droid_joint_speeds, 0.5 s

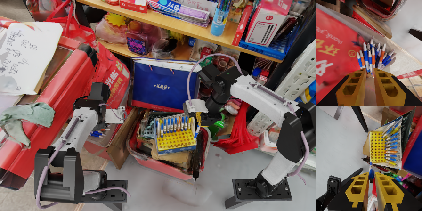R joints 34 100 81 -71 -23 -64, 227 -77 139, -22 34 -92, 97 17 -17, 11. L joints -6 74 46 -45 -13 79, 261 325 92, 30 21 -93, -94 -10 -32, 13. Camera -158 87 959, 49 0 -87, -1 -100 0

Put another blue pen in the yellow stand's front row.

[0.11, 0.08, 0.13, -0.05, 0.13, 0.09, 1.00, 0.08, 0.31, 0.07, 0.32, 0.06, -0.01, 0.87]
